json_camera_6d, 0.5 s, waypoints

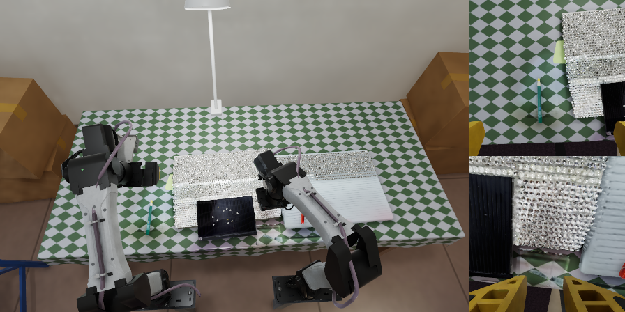R 117 156 917, -3 43 90, 98 -17 11, 26. L -278 49 771, 0 9 100, 100 -1 1, 94. Camera 981, 0 -53 -85
{"right": {"position": [0.117, 0.156, 0.917], "rotation": [-0.200, -0.887, 0.416, 0.979, -0.166, 0.115], "gripper": 0.026}, "left": {"position": [-0.278, 0.049, 0.771], "rotation": [-0.015, -0.996, 0.086, 1.000, -0.014, 0.005], "gripper": 0.094}}

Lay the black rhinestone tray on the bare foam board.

{"right": {"position": [0.067, 0.180, 0.949], "rotation": [-0.122, -0.900, 0.418, 0.992, -0.104, 0.065], "gripper": 0.025}, "left": {"position": [-0.278, 0.049, 0.771], "rotation": [-0.015, -0.996, 0.085, 1.000, -0.014, 0.005], "gripper": 0.094}}
